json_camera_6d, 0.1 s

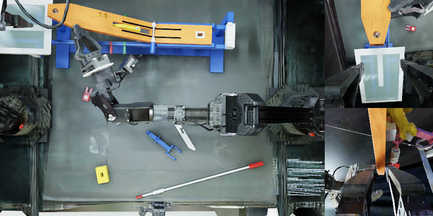R -202 -186 567, -34 -92 -19, -50 0 87, 12. L -289 -214 513, 19 2 98, -3 100 -2, 60. Camera 839, 0 -2 -100
{"right": {"position": [-0.202, -0.186, 0.567], "rotation": [0.798, -0.386, 0.462, -0.499, 0.005, 0.866], "gripper": 0.012}, "left": {"position": [-0.289, -0.214, 0.513], "rotation": [0.982, 0.024, -0.187, -0.028, 0.999, -0.018], "gripper": 0.060}}

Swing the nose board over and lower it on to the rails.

{"right": {"position": [-0.205, -0.183, 0.567], "rotation": [0.798, -0.395, 0.455, -0.492, 0.008, 0.871], "gripper": 0.000}, "left": {"position": [-0.289, -0.214, 0.513], "rotation": [0.982, 0.026, -0.188, -0.030, 0.999, -0.017], "gripper": 0.061}}
